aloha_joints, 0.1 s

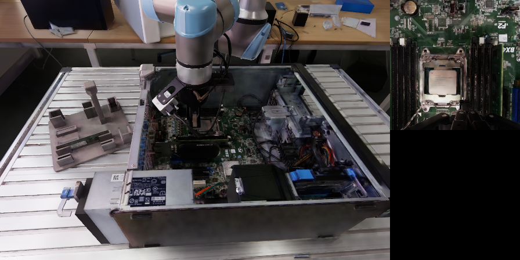R joints 58 -95 143 -137 -90 59, 346 -61 26, 0 0 -100, 100 0 0, 0. Camera 766 -94 464, -69 6 -72, 6 100 3
[1.007, -1.659, 2.489, -2.396, -1.567, 1.021, 0.00]

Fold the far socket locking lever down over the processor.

[0.965, -1.735, 2.469, -2.301, -1.567, 0.980, 0.46]
